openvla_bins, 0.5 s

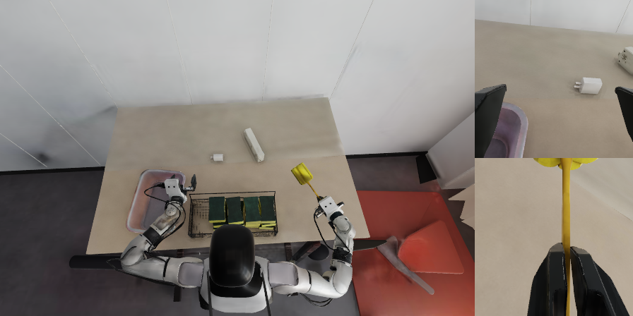R 338 167 1047, -27 -48 84, 80 -59 -8, 5. L -214 75 1024, 8 -73 68, 99 -3 -14, 79. Camera 1110, -2 -50 -86

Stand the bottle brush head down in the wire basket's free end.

93 111 114 159 131 76 0 112 107 141 105 126 129 251
